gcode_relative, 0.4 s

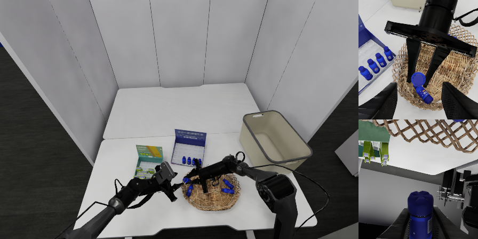R 302 7 160, -8 89 -44, -96 -18 -19, 22. L 272 54 233, 39 -71 -59, -90 -44 -7, 48. Camera -90 43 994, 70 -1 -72, -5 -100 -3

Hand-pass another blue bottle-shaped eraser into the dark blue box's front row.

T1 G91 G1 X-0.2 Y0.2 Z-0.4 A0.0 B0.0 C0.0 S0.0
T2 G91 G1 X9.4 Y-16.9 Z-20.3 A0.0 B0.0 C0.0 S47.8
